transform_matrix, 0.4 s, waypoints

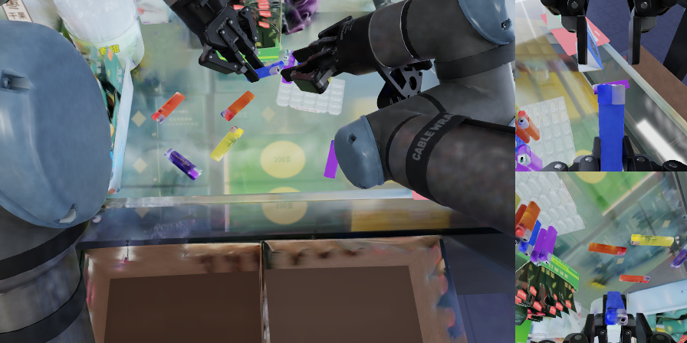R 549 -91 195, 36 61 -71, -86 51 0, 40. L 583 -30 145, -36 -61 -71, -86 51 0, 21. Camera 75 -6 751, 46 -3 -89, -4 -100 1
right matrix: -0.358 -0.860 0.364 0.549 -0.609 0.511 0.607 -0.091 -0.708 -0.005 -0.706 0.195; gripper: 0.040
left matrix: -0.360 -0.859 -0.364 0.583 -0.607 0.512 -0.608 -0.030 0.708 0.002 -0.706 0.145; gripper: 0.021

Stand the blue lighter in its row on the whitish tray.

right matrix: -0.360 -0.859 0.364 0.561 -0.608 0.511 0.607 -0.066 -0.708 -0.003 -0.706 0.174
left matrix: -0.361 -0.859 -0.363 0.583 -0.607 0.512 -0.607 -0.030 0.708 0.001 -0.707 0.145; gripper: 0.000
